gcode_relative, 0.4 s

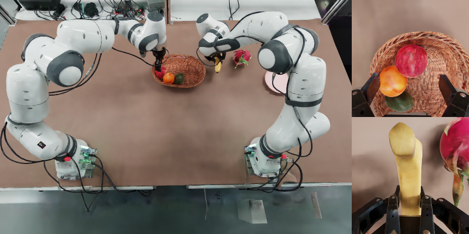R 561 -323 75, -9 -43 -90, -18 -88 44, 33. L 498 47 133, 0 0 -100, 99 -13 0, 85. Camera -233 -20 1101, 37 -2 -93, -2 -100 1

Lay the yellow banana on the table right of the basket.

T1 G91 G1 X0.0 Y0.0 Z0.0 A0.0 B0.0 C0.0 S0.1
T2 G91 G1 X1.0 Y-3.8 Z-15.8 A0.0 B0.0 C-6.4 S84.6
